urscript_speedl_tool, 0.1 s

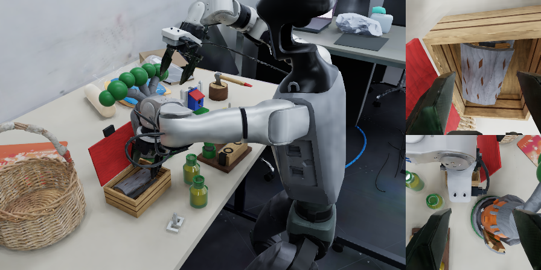R -72 348 794, -43 79 -43, -80 -11 59, 57. L -143 552 680, -23 97 -11, 79 12 -60, 58. Camera 609, 0 55 84, 100 -1 0

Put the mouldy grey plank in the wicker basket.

speedl(in_tool([-0.140, 0.048, 0.058, -0.10, 0.52, 0.14]), a=5) # right
rq_move(75) # right
speedl(in_tool([-0.019, -0.011, -0.096, 0.00, 0.00, 0.00]), a=5) # left
rq_move(75) # left
